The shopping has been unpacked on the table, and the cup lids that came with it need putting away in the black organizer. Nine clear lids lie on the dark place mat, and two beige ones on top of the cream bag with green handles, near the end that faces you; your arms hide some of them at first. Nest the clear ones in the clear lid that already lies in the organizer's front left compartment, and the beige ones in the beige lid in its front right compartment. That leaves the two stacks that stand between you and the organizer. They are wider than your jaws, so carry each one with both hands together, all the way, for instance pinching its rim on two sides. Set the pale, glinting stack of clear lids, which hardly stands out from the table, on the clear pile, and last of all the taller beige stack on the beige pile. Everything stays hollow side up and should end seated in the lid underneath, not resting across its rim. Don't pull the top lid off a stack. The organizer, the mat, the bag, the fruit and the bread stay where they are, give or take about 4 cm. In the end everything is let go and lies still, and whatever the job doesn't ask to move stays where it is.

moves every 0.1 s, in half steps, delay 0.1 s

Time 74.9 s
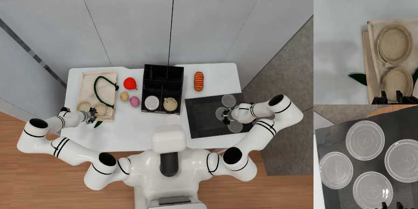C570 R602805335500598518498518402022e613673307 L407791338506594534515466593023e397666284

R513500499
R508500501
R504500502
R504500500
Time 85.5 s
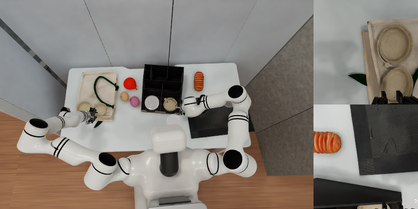C570 R538798350496596528498528404022e582686324 L407791338506594534515466593023e397666284

R579506509497504497500e562498483
R577508507496504498500
R575508508
R582508507496504498500
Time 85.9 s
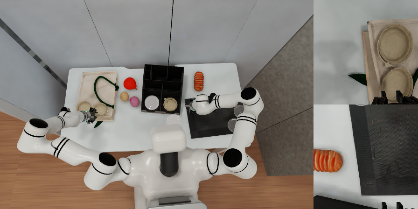C570 R552799352497596526498526404022e593685320 L407791338506594534515466593023e397666284

R579506508
R579506509496504498500
R579508508497504497500
R577506509498506499500
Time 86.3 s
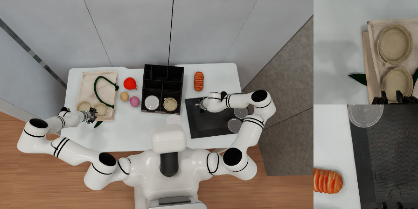C570 R566801353498597524499524403022e602683316 L407791338506594534515466593023e397666284

R576506504496504498500
R579506508496504498500
R577506509
R580506506498506499500
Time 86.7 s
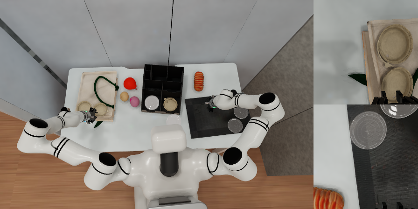C570 R580802355498597522500522403022e608681312 L407791338506594534515466593023e397666284

R579508503496506498500
R578508505496506498500
R576506506498506499500
R574506505498506499500
